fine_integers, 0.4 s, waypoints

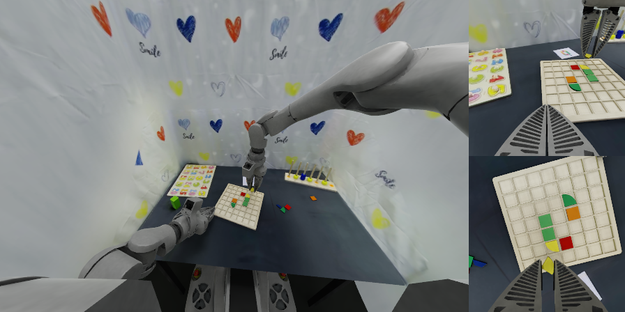R 389 -71 47, 0 1 -100, 59 81 1, 21. L 275 132 26, 74 -34 -58, -42 -91 -1, 0. Base. Camera -116 25 582, 84 1 -54, 0 -100 0
38881,-7076,4695,-9644,-29818,-134,2111,27467,13200,2594,25661,-5774,13303,0,0,0,0

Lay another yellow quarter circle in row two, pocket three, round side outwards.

38978,-2290,4778,-16718,-26538,-4,1754,27479,13198,2595,25658,-5797,13329,0,-6,-7,5
